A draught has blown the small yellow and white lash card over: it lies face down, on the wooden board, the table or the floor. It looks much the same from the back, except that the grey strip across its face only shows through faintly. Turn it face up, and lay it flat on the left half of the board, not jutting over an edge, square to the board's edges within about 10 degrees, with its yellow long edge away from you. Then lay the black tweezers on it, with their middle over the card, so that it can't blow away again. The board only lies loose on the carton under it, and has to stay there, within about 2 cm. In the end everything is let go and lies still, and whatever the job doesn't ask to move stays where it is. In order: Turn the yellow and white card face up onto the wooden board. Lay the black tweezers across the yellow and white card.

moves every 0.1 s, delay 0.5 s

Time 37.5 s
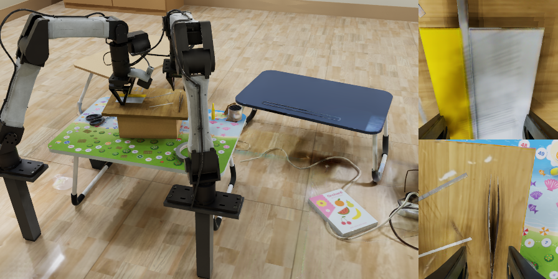C532 R476645568496597523600503502034 L429654567499600505490505401060

hold
hold
R499509500500501501500 L500501500500500500526
R499517500500502501500 L500501500500500500526
R499526499499504501500 L500501501500500500517
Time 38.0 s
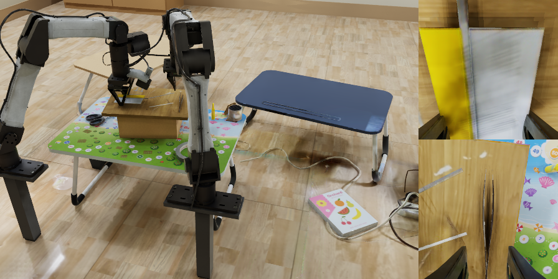C532 R477644567498598522600501503034 L428654566498600504491504400060

R499528500500505501500
R498523503502504501500 L501492500
R499519505503504501500 L501482500
R499513506504503501500 L495470500500500495500
R499510506503503502500 L490460500500500489500
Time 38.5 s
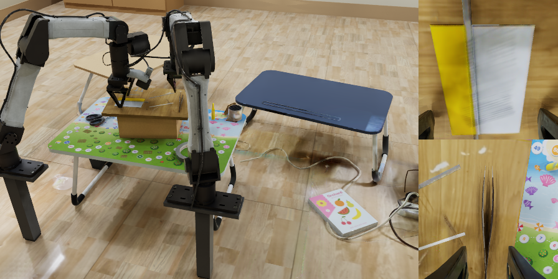C532 R477649565499598519600500503034 L428654566498600504491504400084

R499506504503503501500 L476459499500501485500
R500504503502503501500 L467455497500502480500
R500504501501503501500 L471459496501503480500
R500503501501503501466 L476464498501504478500
R500503500501502501466 L477470499501505478500
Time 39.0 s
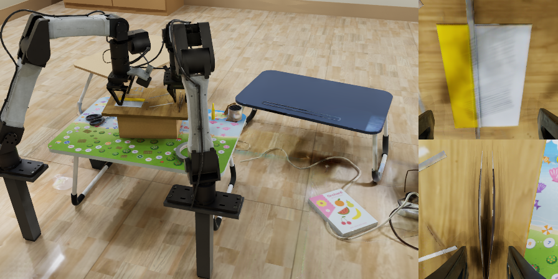C532 R476655566499598519600500501034 L428652567498600503492503400084

R500503500501502501487 L479475499500506480500
R500503500501502501494 L477472499501506478500
R500502500500502501494 L477469498502507477500
R500501500500501501494 L478472496502507478500
L478470496503507478500
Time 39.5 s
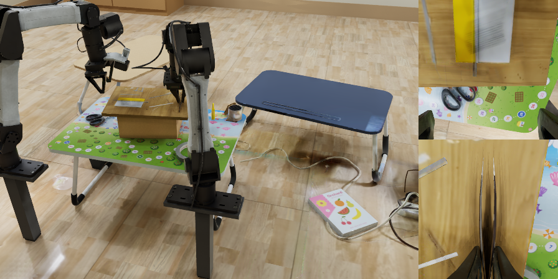C532 R476655567499598521600501501007 L410640566516599500496501400084

L478470494503508478500
R495491499500498500494 L487475493502507483500
R489481498500497500494 L497480492503507487500
R477473498500492500494 L507486490502508491500
R466466498500487500494 L508488491503506493500
